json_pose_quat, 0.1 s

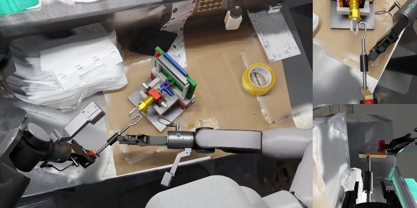R 325 94 126, 36 93 0, 0 0 100, 44. L 305 200 169, -4 -30 -95, -91 -39 16, 20. Camera 108 61 1099, 29 -10 -95, -34 -94 0
{"right": {"position": [0.325, 0.094, 0.126], "rotation": [0.131, 0.131, 0.694, 0.695], "gripper": 0.044}, "left": {"position": [0.305, 0.200, 0.169], "rotation": [0.140, 0.831, -0.534, 0.065], "gripper": 0.020}}

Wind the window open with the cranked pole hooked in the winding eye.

{"right": {"position": [0.328, 0.108, 0.124], "rotation": [0.131, 0.131, 0.695, 0.695]}, "left": {"rotation": [0.139, 0.832, -0.534, 0.065], "gripper": 0.000}}
